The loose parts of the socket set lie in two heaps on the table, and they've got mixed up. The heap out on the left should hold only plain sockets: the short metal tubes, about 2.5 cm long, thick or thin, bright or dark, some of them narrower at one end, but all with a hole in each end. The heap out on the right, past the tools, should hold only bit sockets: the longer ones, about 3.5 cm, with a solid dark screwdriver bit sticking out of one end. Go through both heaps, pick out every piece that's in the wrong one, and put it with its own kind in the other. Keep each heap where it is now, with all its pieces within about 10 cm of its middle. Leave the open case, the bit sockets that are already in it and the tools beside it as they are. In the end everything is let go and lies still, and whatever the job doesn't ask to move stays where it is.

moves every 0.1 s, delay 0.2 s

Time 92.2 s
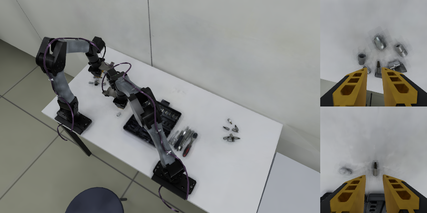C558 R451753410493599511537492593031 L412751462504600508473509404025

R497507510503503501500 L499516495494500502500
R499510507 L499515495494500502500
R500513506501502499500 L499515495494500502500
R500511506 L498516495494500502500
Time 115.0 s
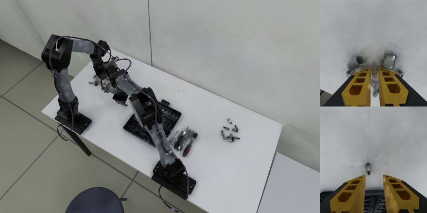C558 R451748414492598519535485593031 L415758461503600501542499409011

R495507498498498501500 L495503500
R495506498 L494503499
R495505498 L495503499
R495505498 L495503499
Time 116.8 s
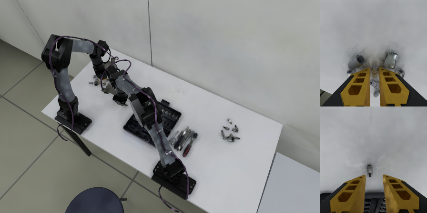C558 R450750414492598517534486593031 L414758461502600501541500409021

R492509498 L498461501513497495500
R495511499499498500500 L495461496512495494500
R497514498498498499500 L492468488509490494500
R498516497497498499500 L490474483507484493500
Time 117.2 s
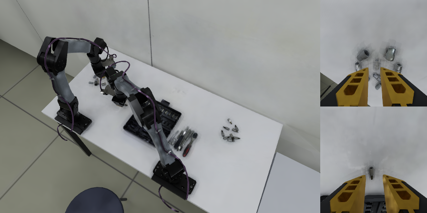C558 R449751413492598517533487594031 L413751462505599509542506409019

R498516496497498499500 L490478479505480491500
R498514497497498499500 L491480479504477490500
R498510497 L495485485503482491500
R498511497497499499500 L498487485503481490500
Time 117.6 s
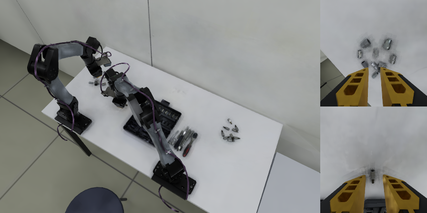C558 R449755412493599515532488594031 L409744457507598517553511416019

R498510497 L499489485502481489500
R498510497 L499489487503483489500
R498509497498499500500 L500488490504484489500
R498509497 L501490491503485489500
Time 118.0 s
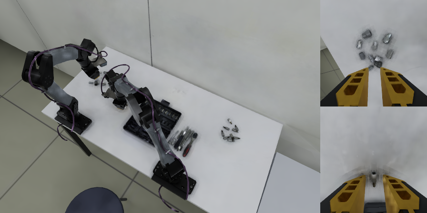C558 R449758412495599513532490594031 L406742453509597521568509427019

R498512497497499499500 L501491491503485489500
R498512496497499499500 L503491493503488490500
R499515496497499499500 L503491494503489490500
R499518495496499498500 L503491494503489490500
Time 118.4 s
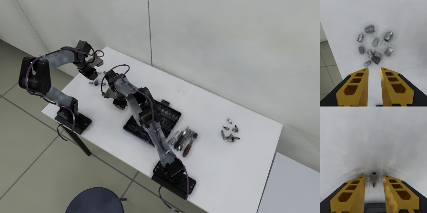C558 R449758412495599513532490594031 L404741450512596523578506437019

R500519495496499498500 L503491495503489490500
R499519495496499498500 L505491497503492492500
R499519495496499498500 L506492499503495493500
R500519495496499498500 L506493500503497494500
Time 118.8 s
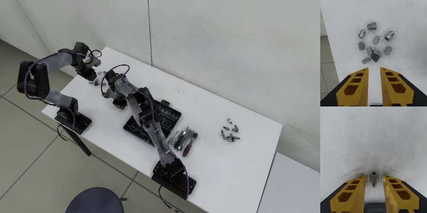C558 R449758412495599513532490594031 L403741448514596525583502445019

R500519495496499498500 L506493500503498495500
R500519495496499498500 L505493500503498495500
R500519495496499498500 L505493500503499495500
R500519495496499498500 L505492501504499495500
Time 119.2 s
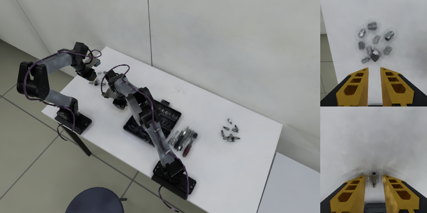C558 R449758412495599513532490594031 L403741448515596525585501447019

R500519495496499498500 L506492501504499495500
R500519495496499498500 L506492500504499496500
R499519494496499498500 L506493501503499496500
R500519495496499498500 L506493501503499496500
R500519495496499498500 L506493501503499496500
R500519495496499498500 L506493501503499496500
R500519495496499498500 L506493501503499496500
R500519495496499498500 L506493501503499496500
R500519495496499498500 L506493501503499496500
R500519495496499498500 L505493501503500496500
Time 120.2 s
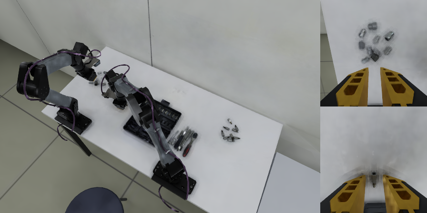C558 R449758412495599513532490594031 L403741448515596525585501448019

R500519495496499498500 L504495501503500497500
R500519495496499498500 L503498500
R500519495496499498500 L503500500
R500519495496499498500 L502499501
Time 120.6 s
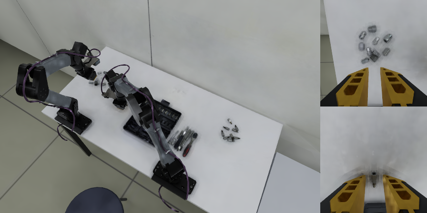C558 R449758412495599513532490594031 L404739448517595528586500449019

R500519495496499498500 L502499502
R500519495496499498500 L502499502
R500519495496499498500 L502499502
R500519495496499498500 L502499502
R500519495496499498477 L502499502
R500519495496499498477 L502499502
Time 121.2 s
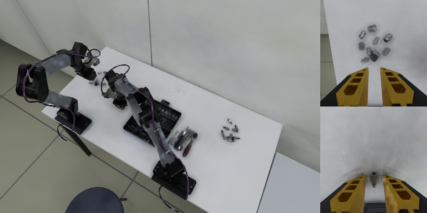C558 R449758412495599513532490594031 L404739447517595527586500449019

R500519496496499498488 L501499502
R502518496496499498500 L501498502
R502518496496499498500 L501499501
R502518495496499498500
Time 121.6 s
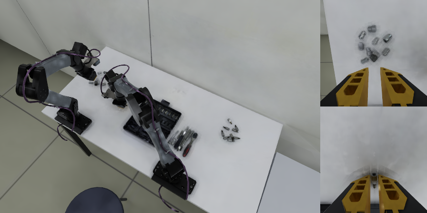C558 R449758412494599512532490594011 L404739448517594528586499449019

R502518495496499498505
R502518495497499498500
R502518495496499498500
R502518495496499498500
R502518495496499498500
R502518495496499498500
R502518495497499498500
R502518495496499498500
R501509497498499499490
R499500499500499500490
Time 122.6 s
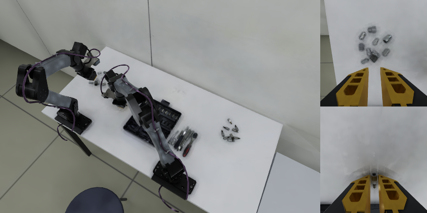C558 R449758412494599512531490594011 L404739448518594529586499449019

R497483502503499503490
R495467505507499505490
R500444503505506505490
R504421501504512506490
R528417492499520503490
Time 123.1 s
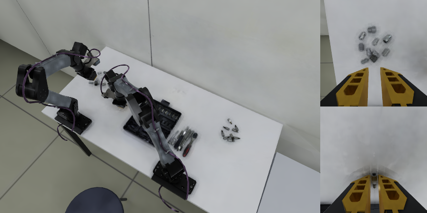C558 R449758412494599512532490594011 L404739448518594529586499449019

R552421481493526500490
R576443468491532499490
R590464462491536500490
R592478455492539501490
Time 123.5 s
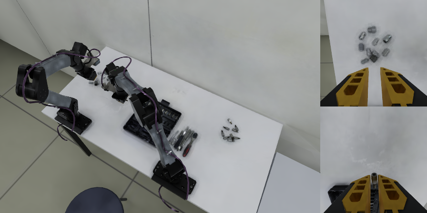C558 R454742411494599513546491588011 L404739448518594529586499449019

R584479460497540503490
R576477468501541505490
R573478473504543506490
R573479475505544505490
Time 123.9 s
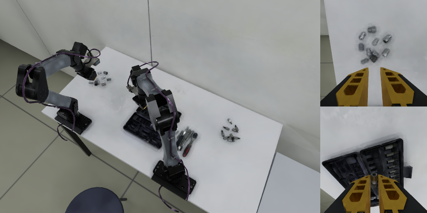C558 R485740396501600501576499565011 L404739448518594529586499449019

R573482474505545504490
R573483472504546503490
R574485471504547503490
R574486471504547502490
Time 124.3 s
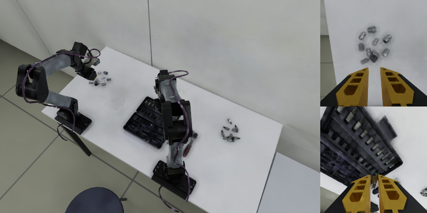C558 R511738387499600500597501524011 L404739448518594529586499449019

R574486469503547502490
R573487469503546501490
R573487467502545501490
R572488464501544501490
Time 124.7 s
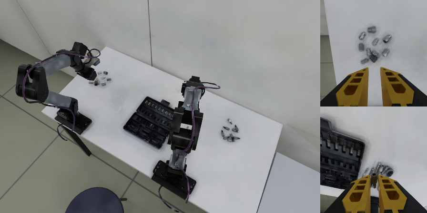C558 R537738377498600501596502473011 L404739448518594529586499449019

R571488464501544501490
R572488467500543500490
R572489469499542501490
R570489468499540501490
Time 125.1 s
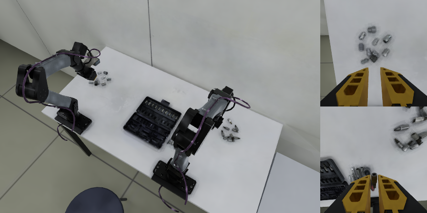C558 R563737366499600502572502431011 L404739448518594529586499449019

R568489466498539501490
R560496467498537502490
R554502470498536502490
R533518477497534502490
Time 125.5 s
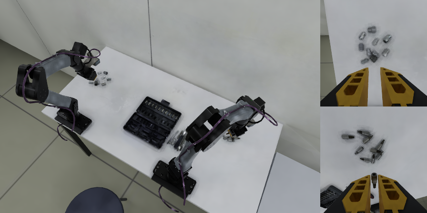C558 R589738357500600503537503407011 L404739448518594529586499449019

R519529484497533502490
R508532491498530500490
R505535495499528498490
R504530496499520497490
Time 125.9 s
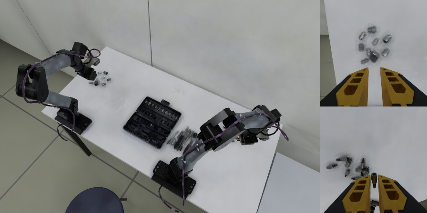C558 R601748350497600501501501400011 L404739448518594529586499449019

R507525499500513496490
R508517499500508496490
R507513499500505496490
R505509498499504497490
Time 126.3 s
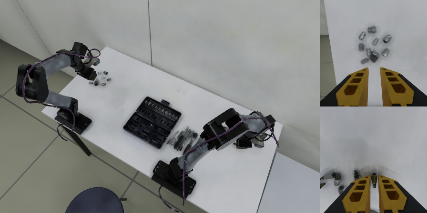C558 R600758350496600501487500401011 L404739448518594529586499449019

R505508498499503497490
R505508497499503497490
R505508497499503497490
R505508497499502497490
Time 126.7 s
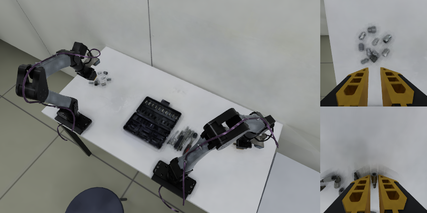C558 R600758350496600501486500401011 L404739448518594529586499449019

R504508497499502497490
R505508496499502497490
R505508496499502497490
R507499498501502495514
R509490500502502492509
R508479503503502489506
R505467504504502487500
R500459505505494487500
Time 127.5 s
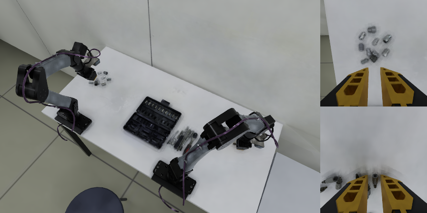C558 R601758351499600502485502401019 L404739448518594529586499449019

R496453507506485486500
R490455509506470486500
R484462509506459487500
R481469509505450486500
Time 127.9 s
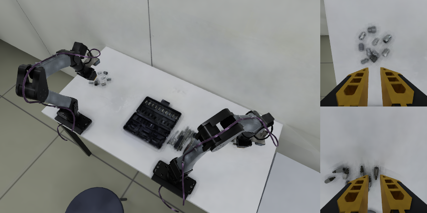C558 R600752351507600506492507401019 L404739448518594529586499449019

R481473510506444484500
R483474511506441482500
R486475512507441480500
R491476512507447480500
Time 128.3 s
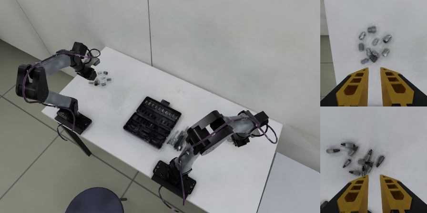C558 R591747352510598515544509411019 L404739448518594529586499449019

R492478511506452480500
R498480510506467484500
R501481509505479488500
R504482508505489491500
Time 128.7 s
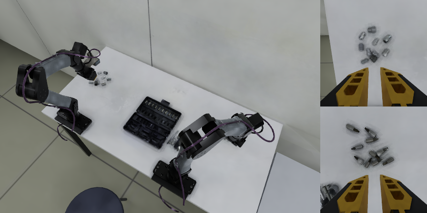C558 R588745353512597523577506436019 L404739448518594529586499449019

R503483507505493493500
R502483506504496494500
R502483505504497494500
R502483505504498494500
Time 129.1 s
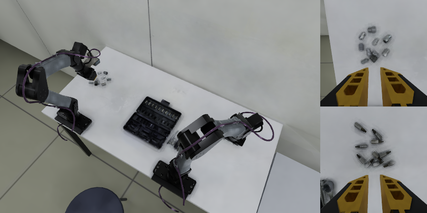C558 R588745354513596525584503446019 L404739448518594529586499449019

R502483505504498495500
R502483505504498495500
R502483505504498495500
R502483505504498495500
R502483505504498495500
R502483505504498495500
R502485504504499495500
R502489504503499496500
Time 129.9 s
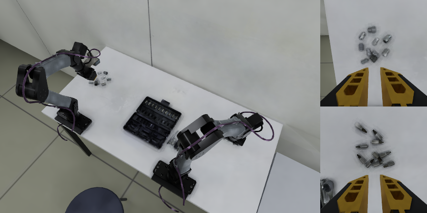C558 R588744354514596526585502447019 L404739448518594529586499449019

R501495502
R501499502
R501499501
hold
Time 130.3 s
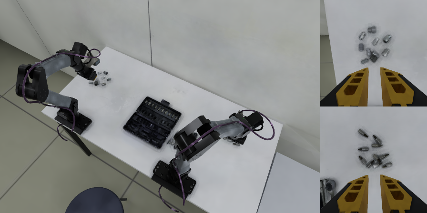C558 R588741355517594529585501448019 L404739448518594529586499449019

hold
hold
hold
hold
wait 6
